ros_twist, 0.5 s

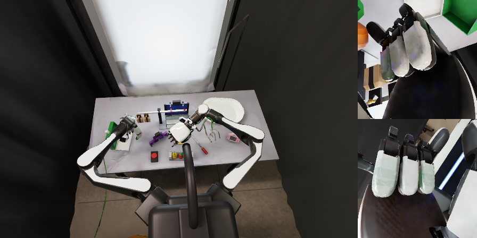R 278 10 215, -40 -3 -91, 42 -89 -16, 18, tips 33 91 72, 37 50 76, 25 72 2, 41 69 -11, 56 66 -23. L 389 274 112, -6 -66 -75, 68 52 -51, 29, tips 29 -101 73, 31 -49 80, 11 -76 7, 25 -76 -5, 40 -76 -18. Camera -139 41 1219, 50 -3 -87, -5 -100 1

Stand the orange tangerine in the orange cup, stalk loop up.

right_twist: {linear: {x: 0.000, y: 0.000, z: 0.000}, angular: {x: 0.00, y: 0.00, z: 0.00}}
right_gripper: {position: 0.024}
right_thumb: {thumb_x: 0.000, thumb_y: 0.000, thumb_z: 0.000}
right_index: {index_x: 0.000, index_y: 0.000, index_z: 0.000}
right_middle: {middle_x: 0.000, middle_y: 0.000, middle_z: 0.000}
right_ring: {ring_x: 0.000, ring_y: 0.000, ring_z: 0.000}
right_little: {little_x: 0.000, little_y: 0.000, little_z: 0.000}
left_twist: {linear: {x: -0.084, y: -0.163, z: 0.026}, angular: {x: -0.66, y: 0.85, z: 0.85}}
left_gripper: {position: 0.000}
left_thumb: {thumb_x: 0.000, thumb_y: 0.000, thumb_z: 0.000}
left_index: {index_x: 0.000, index_y: 0.000, index_z: 0.000}
left_middle: {middle_x: 0.000, middle_y: 0.000, middle_z: 0.000}
left_ring: {ring_x: 0.000, ring_y: 0.000, ring_z: 0.000}
left_little: {little_x: 0.000, little_y: 0.000, little_z: 0.000}
